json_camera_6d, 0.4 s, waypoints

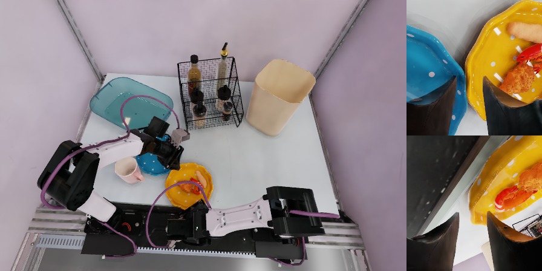R -5 267 811, -15 4 99, -53 -85 -4, 32. L -112 120 885, 57 36 74, 58 46 -67, 30. Camera 864, 2 -51 -86
{"right": {"position": [-0.005, 0.267, 0.811], "rotation": [-0.836, 0.528, -0.152, -0.528, -0.848, -0.043], "gripper": 0.032}, "left": {"position": [-0.112, 0.120, 0.885], "rotation": [0.581, -0.812, -0.052, 0.584, 0.461, -0.669], "gripper": 0.030}}

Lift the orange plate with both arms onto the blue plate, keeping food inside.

{"right": {"position": [-0.007, 0.268, 0.811], "rotation": [-0.825, 0.544, -0.155, -0.544, -0.838, -0.041], "gripper": 0.032}, "left": {"position": [-0.113, 0.127, 0.891], "rotation": [0.585, -0.810, -0.038, 0.594, 0.459, -0.660], "gripper": 0.029}}
